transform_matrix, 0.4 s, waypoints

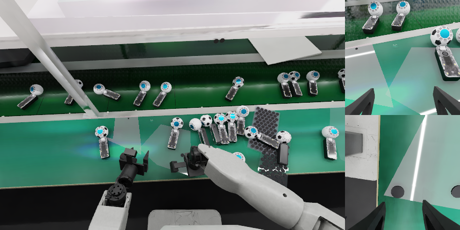R 343 -16 32, -4 9 -99, 99 16 -2, 44. L 401 215 121, 89 -22 -41, -24 -97 0, 71. Base. Head 0 60. Camera 162 59 855, 50 1 -87, -1 -100 -2
right matrix: -0.156 0.987 -0.038 0.343 0.983 0.159 0.094 -0.016 0.099 -0.023 -0.995 0.032; gripper: 0.044
left matrix: 0.397 -0.240 0.886 0.401 -0.098 -0.971 -0.219 0.215 0.912 0.000 -0.409 0.121; gripper: 0.071
base: 0.000 0.000 0.000
head: 0.000 1.054

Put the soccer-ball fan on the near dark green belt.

right matrix: -0.161 0.986 -0.043 0.338 0.982 0.164 0.098 -0.014 0.103 -0.027 -0.994 0.020
left matrix: 0.403 -0.238 0.884 0.401 -0.101 -0.971 -0.216 0.215 0.910 -0.002 -0.415 0.120
base: -0.001 0.000 0.000
